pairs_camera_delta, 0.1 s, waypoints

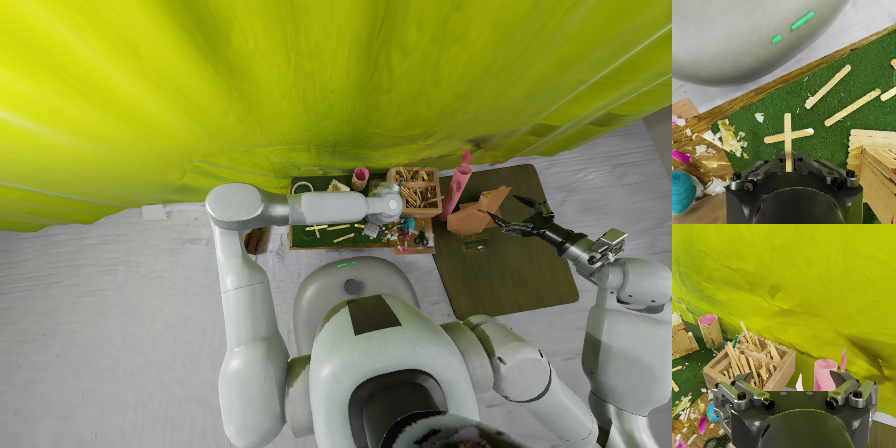R 498 -59 644, -41 -60 68, 86 -50 7, 97. L 126 -7 856, 1 14 99, -93 -37 6, 7. Camera 899, 0 -17 -98

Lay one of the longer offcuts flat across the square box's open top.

L: position x=-15 y=-9 z=-45 rotation rx=+0.6 ry=-1.9 rz=-10.0 grip=-3
